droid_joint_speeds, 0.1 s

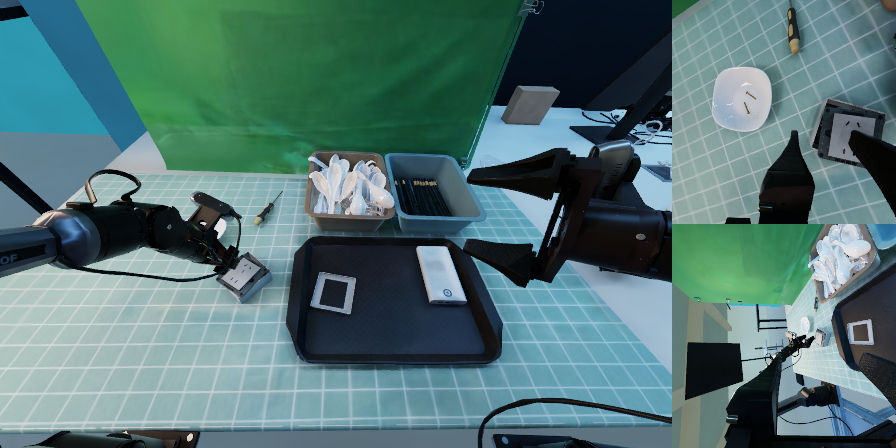R joints -6 49 -43 72 62 3, 221 -136 322, 54 78 -31, -13 -28 -95, 99. L joints -5 85 -43 1 26 20, 329 275 86, 44 -1 -90, -38 -91 -17, 64. Camera 16 32 521, 68 -1 -73, 1 -100 2

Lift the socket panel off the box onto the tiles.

[0.00, 0.00, 0.00, 0.00, 0.00, 0.00, 0.00, 0.00, 0.01, -0.09, -0.37, 0.30, 0.45, 0.32]
